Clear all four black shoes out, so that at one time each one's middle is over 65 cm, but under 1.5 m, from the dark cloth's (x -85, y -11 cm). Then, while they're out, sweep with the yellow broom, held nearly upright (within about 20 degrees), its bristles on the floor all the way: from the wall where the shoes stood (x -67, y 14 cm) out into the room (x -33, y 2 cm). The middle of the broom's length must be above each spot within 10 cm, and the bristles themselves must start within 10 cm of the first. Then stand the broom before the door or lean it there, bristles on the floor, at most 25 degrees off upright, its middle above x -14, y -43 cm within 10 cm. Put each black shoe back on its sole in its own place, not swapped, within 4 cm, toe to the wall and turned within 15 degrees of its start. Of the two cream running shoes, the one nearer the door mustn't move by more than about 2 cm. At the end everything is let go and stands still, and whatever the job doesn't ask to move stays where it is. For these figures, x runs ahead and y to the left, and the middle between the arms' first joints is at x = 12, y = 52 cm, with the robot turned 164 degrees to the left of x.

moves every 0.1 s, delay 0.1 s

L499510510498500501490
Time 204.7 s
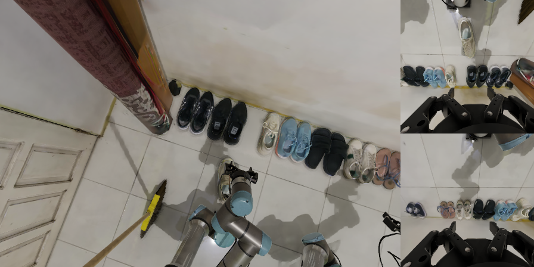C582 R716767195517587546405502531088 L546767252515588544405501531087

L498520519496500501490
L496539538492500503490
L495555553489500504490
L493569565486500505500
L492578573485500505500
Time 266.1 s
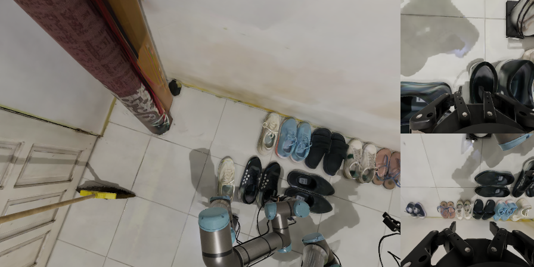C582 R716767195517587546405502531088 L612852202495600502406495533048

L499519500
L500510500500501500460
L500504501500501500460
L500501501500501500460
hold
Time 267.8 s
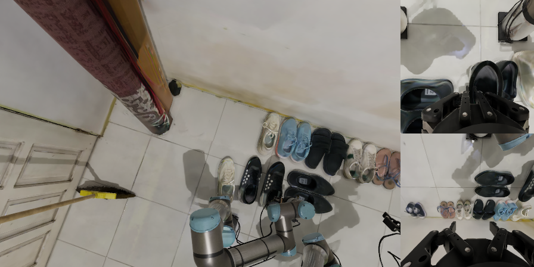C582 R716767195517587546405502531088 L611836203495600502406494533013

L438449557
L426469568
L419483574
L415491578
L414495579
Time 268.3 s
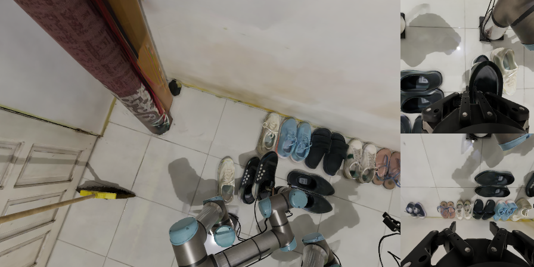C582 R716767195517587546405502531088 L593821220495600501406495533013

L413498580
L413498580
L413499580
L412499580
L412499581
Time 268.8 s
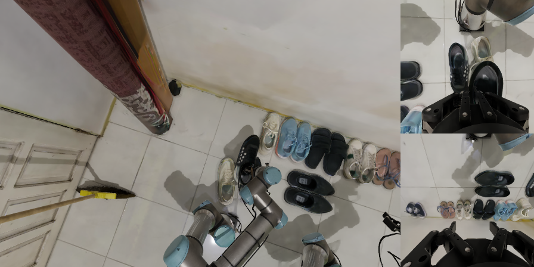C582 R716767195517587546405502531088 L568820244495600501406495533013

L412499581
L412499581
L412500581
L412500581
L412500581
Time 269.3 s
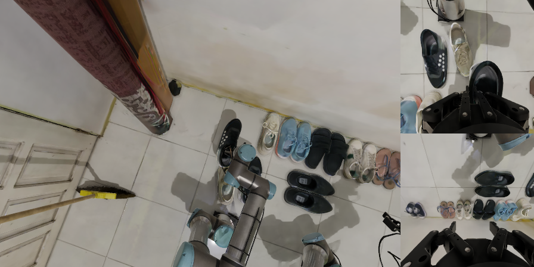C582 R716767195517587546405502531088 L542820268495600501406495533013

L411500582
L411500582
L411500582
L412500582
L412500581
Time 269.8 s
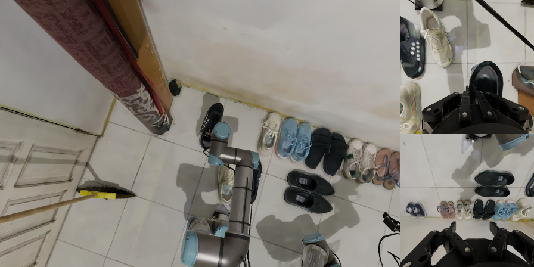C582 R716767195517587546405502531088 L516820293495600501406495533013

L415507578
L418514575500499500490
L432534563
L445552552
L460569539
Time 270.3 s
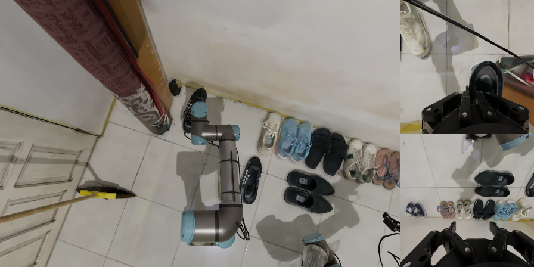C582 R716767195517587546405502531088 L492823316495600501406495533013

L472581529
L481576521
L487569515
L492549509
L496531505
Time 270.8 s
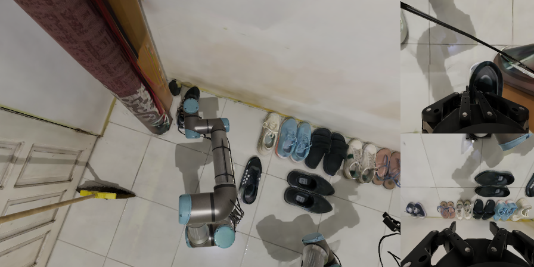C582 R716767195517587546405502531088 L483845325495600501406495533013

L498517503
L500508501
L500504501
L501502500
hold
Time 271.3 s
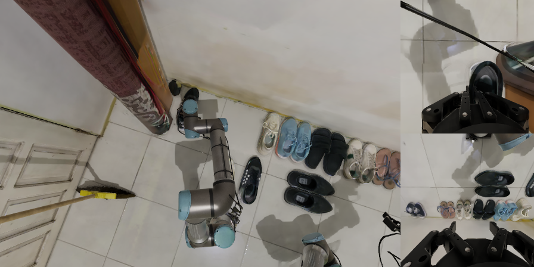C582 R716767195517587546405502531088 L482851326495600501406495533013

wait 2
L499506502
L497513504
L496519505
L495523506
L495518505
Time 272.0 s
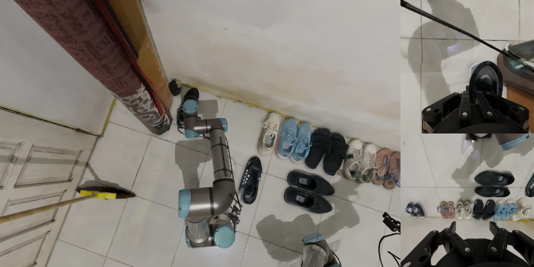C582 R716767195517587546405502531088 L482854326495600501406495532013

L497512504
L498508502500500500531
L498504501500500500531
L499502501500500500531
L499502501500500500531
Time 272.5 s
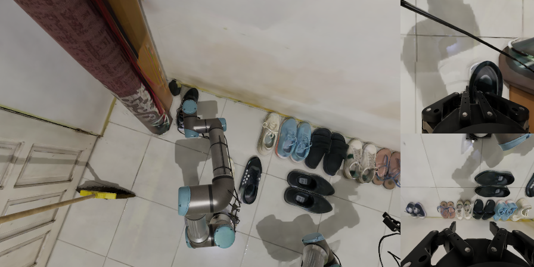C582 R716767195517587546405502531088 L481857327495600501406495532018

L499501500500500500522
L499500501500500500505
hold
hold
L500486500
L501473499
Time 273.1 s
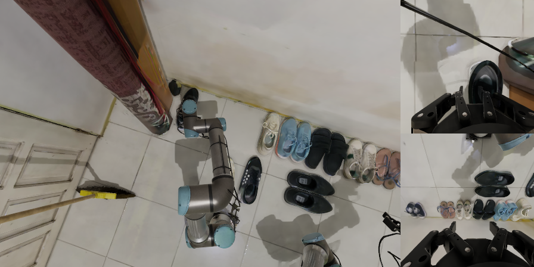C582 R716767195517587546405502531088 L481858327495600501406495532044

L503449498
L505427498
L518424482
L532428467500500499500
L548447447500499498500
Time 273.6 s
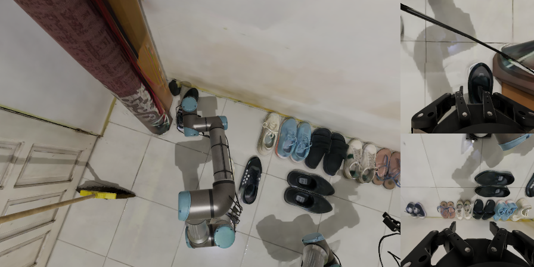C582 R716767195517587546405502531088 L482843326495600501406495532044

L560466431499499497500
L568481420499499496500
L573490414499499496500
L575495412499499496500
L576498410499499496500
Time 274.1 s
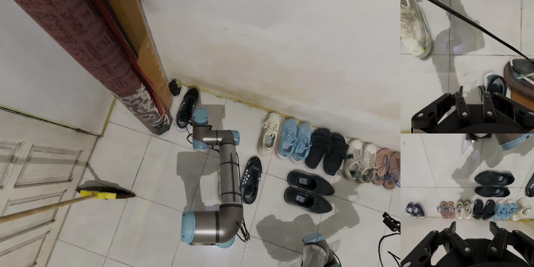C582 R716767195517587546405502531088 L499833306498600500405498532044

L576499410499499496500
L575500409499499496500
L575500409499499496500
L575501409499499496500
L575501409499499496500
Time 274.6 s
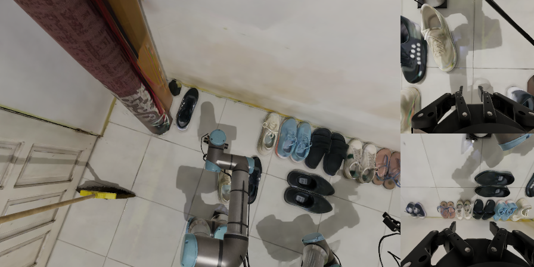C582 R716767195517587546405502531088 L522832280502600499405503531044

L575501409499499496500
L575501410499499496500
L574501409499499496500
L574501409499499496500
L574501409499499496500
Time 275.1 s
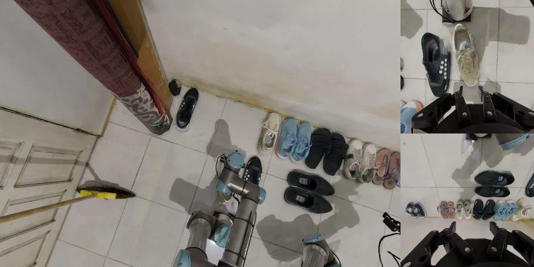C582 R716767195517587546405502531088 L545832253506600498405507529044

L573501409498499496500
L573501409498499496500
L571505412498499496500
L569509415499500496500
L556517431499500497500
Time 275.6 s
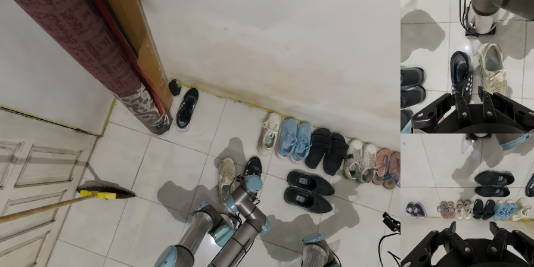C582 R716767195517587546405502531088 L568832226511599497405511528044

L543524447
L527521466
L516516480
L508510490
L504505495
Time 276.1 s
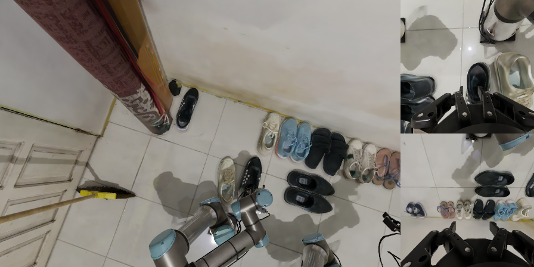C582 R716767195517587546405502531088 L580837211513599496405513528044

L501503498
L500502499
hold
hold
hold
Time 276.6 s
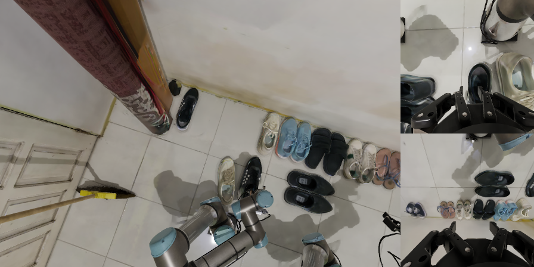C582 R716767195517587546405502531088 L581838210513599496405514528044

hold
L501508498
L503517496500501499500
L504528495
L505537495
L506542496
L506544496
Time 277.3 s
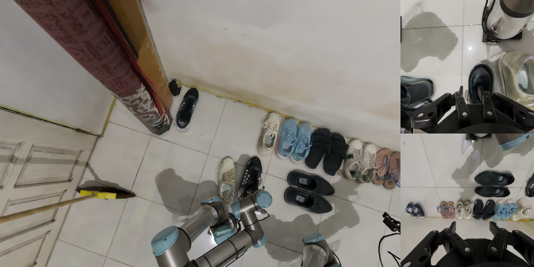C582 R716767195517587546405502531088 L582844210514599496405514529044

L506542497
L505539497
L503528498
L502519499
L501510499500501500460
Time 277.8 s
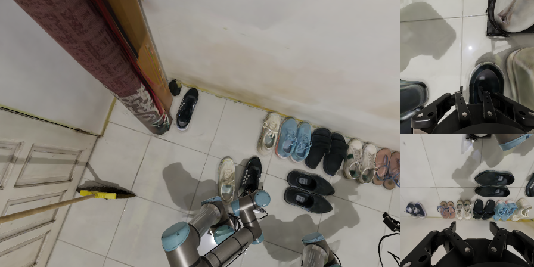C582 R716767195517587546405502531088 L583856209514599496405514529044

L500505500500501500460
L500502500500501500460
hold
L500500500500500500471
L500500500500500500486
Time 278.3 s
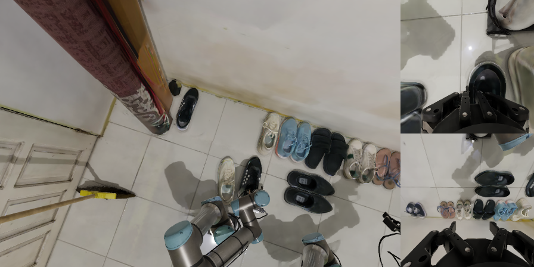C582 R716767195517587546405502531088 L583858209514599496406514530014

L500500500500500500486
L500486500500500500486
L500473500
L500448500
L501426500
L499408503
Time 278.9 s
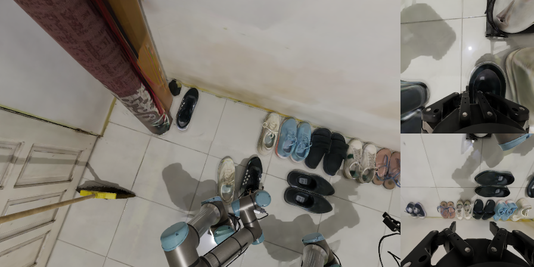C582 R716767195517587546405502531088 L583853209513599496406514530014

L496396506
L481407525
L467421544
L453446564
L443467578
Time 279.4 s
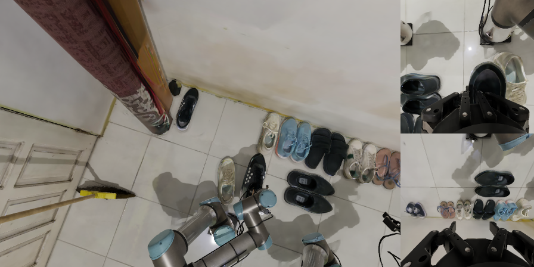C582 R716767195517587546405502531088 L580826214513599496406514530014

L437482586
L434491591
L433496593
L432498594
L432499595
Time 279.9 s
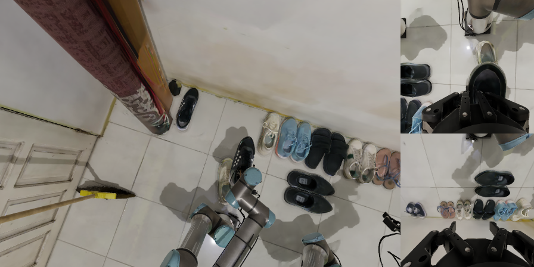C582 R716767195517587546405502531088 L563820239513599496406514530014

L431499595
L431499596
L431499596
L431500596
L431500595500501500490
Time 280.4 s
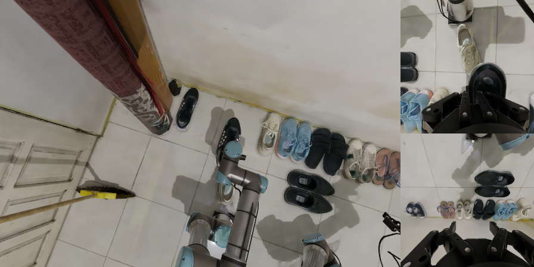C582 R716767195517587546405502531088 L543820268513599496406514530014

L431500595
L432500595
L434508591
L437516587
L447536571
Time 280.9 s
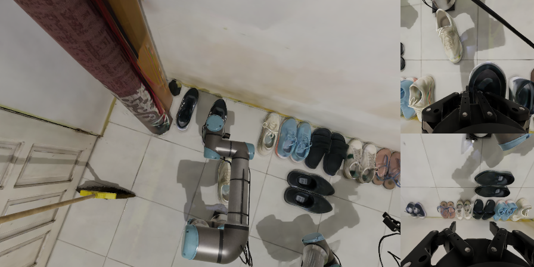C582 R716767195517587546405502531088 L523820296514599495406514531014

L456554557
L467570542
L475580531
L482574521
L487567514
